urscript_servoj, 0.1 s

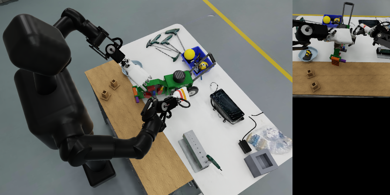R joints 57 -8 26 54 -68 -10 -25, 573 -52 181, 23 84 -49, 96 -27 0, 18, tips -40 130 184, -44 172 202, -47 126 145, -65 132 133, -87 137 128. L joints -81 32 7 -94 119 0 -5, 395 18 235, 5 -19 -98, 22 -96 19, 37, tips 36 103 196, 38 174 208, 41 119 149, 61 124 139, 84 127 136. Camera 92 -569 1270, 24 44 -86, 87 -49 0
servoj([0.9930, -0.1372, 0.4567, 0.9382, -1.1922, -0.1795, -0.4385]) # right
rq_move(207) # right
set_thumb([-0.040, 0.130, 0.184]) # right
set_index([-0.044, 0.172, 0.202]) # right
set_middle([-0.047, 0.126, 0.145]) # right
set_ring([-0.065, 0.132, 0.133]) # right
set_little([-0.087, 0.137, 0.128]) # right
servoj([-1.4059, 0.5592, 0.1177, -1.6321, 2.0821, -0.0059, -0.0786]) # left
rq_move(161) # left
set_thumb([0.036, 0.103, 0.196]) # left
set_index([0.038, 0.174, 0.208]) # left
set_middle([0.041, 0.119, 0.149]) # left
set_ring([0.061, 0.124, 0.139]) # left
set_little([0.084, 0.127, 0.136]) # left

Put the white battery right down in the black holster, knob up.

servoj([0.9849, -0.1321, 0.4536, 0.9297, -1.1951, -0.1847, -0.4298]) # right
rq_move(255) # right
set_index([-0.044, 0.171, 0.202]) # right
rq_move(151) # left
